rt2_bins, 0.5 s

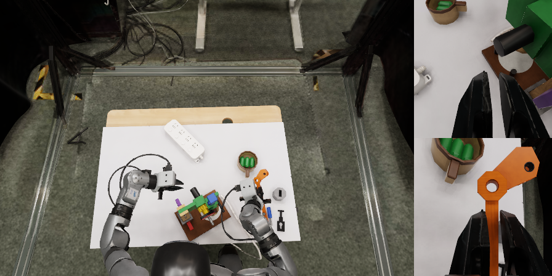R 301 -230 131, 69 -31 -65, 5 -88 48, 12. L 309 52 175, 0 -81 -59, -100 1 -2, 9. Camera 65 -42 1196, 38 0 -92, -3 -100 -1

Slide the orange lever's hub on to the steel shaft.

0 93 139 134 101 94 185 255 125 108 125 137 130 114 229
